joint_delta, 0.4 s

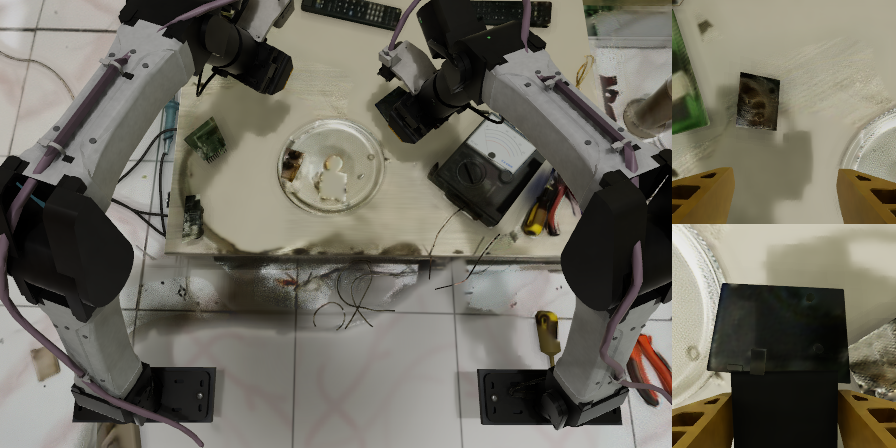R joints 22 124 102 -53 -8 -22, 436 -106 72, 19 23 -95, 71 -70 -3, 49. L joints -19 122 111 -52 6 12, 489 131 134, 39 -23 -89, -52 -85 -2, 51. Camera 83 16 743, 25 0 -97, 1 -100 0

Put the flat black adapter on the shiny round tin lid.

R566455474523520557458 L522598653416528558501
